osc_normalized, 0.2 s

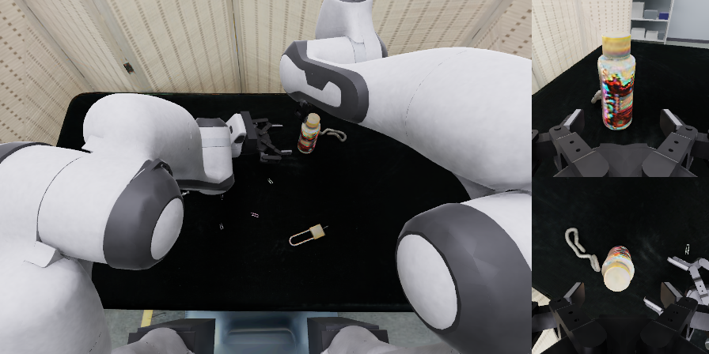R 608 -158 211, 1 3 -100, -66 75 1, 85. L 585 -80 95, 25 -90 -37, -96 -27 1, 85. Camera 135 -25 852, 40 0 -92, -1 -100 -1

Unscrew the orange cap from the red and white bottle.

[-0.003, -0.002, 0.001, -0.010, 0.000, -0.005, -1.00, -0.003, 0.002, 0.002, 0.000, 0.000, 0.000, -1.00]
